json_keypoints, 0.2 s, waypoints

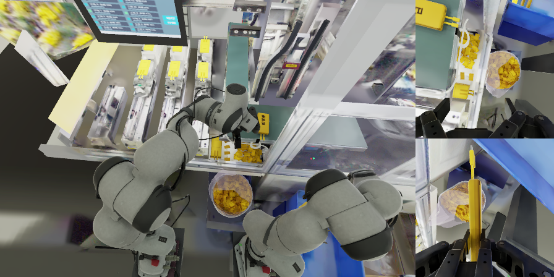R 192 -513 139, 7 62 -78, -86 -37 -36, 18. L 447 -117 331, 0 -12 -99, -99 -15 2, 88. Camera -86 3 1206, 52 2 -85, 6 -100 2
{"right": {"points": [183.8, -586.9, 233.5, 208.2, -505.8, 146.3, 175.5, -519.8, 132.5]}, "left": {"points": [446.7, -102.1, 449.8, 393.2, -124.5, 331.6, 500.3, -108.8, 329.7]}}

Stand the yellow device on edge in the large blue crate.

{"right": {"points": [159.2, -621.1, 235.1, 172.7, -575.1, 124.6, 153.3, -579.4, 122.2]}, "left": {"points": [489.9, -127.9, 443.2, 452.7, -172.5, 325.0, 544.6, -115.2, 324.1]}}
